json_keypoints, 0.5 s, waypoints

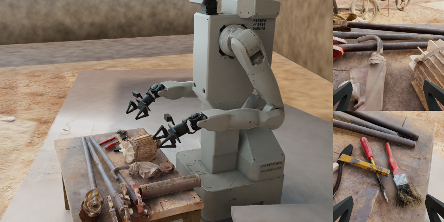R 460 -196 130, 80 25 -54, 34 -94 7, 89. L 451 237 148, 93 -2 -37, -2 -100 1, 89. Camera 959 1764 889, -32 -88 -34, -94 34 0
{"right": {"points": [363.8, -226.0, 194.8, 441.5, -145.0, 125.7, 478.6, -247.3, 133.6]}, "left": {"points": [339.5, 238.6, 191.9, 450.2, 182.1, 148.1, 451.9, 290.9, 147.3]}}

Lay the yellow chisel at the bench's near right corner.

{"right": {"points": [435.3, -197.1, 207.5, 458.8, -111.3, 110.3, 538.5, -183.6, 126.7]}, "left": {"points": [339.5, 239.5, 194.9, 450.2, 183.1, 151.1, 451.9, 291.9, 150.3]}}
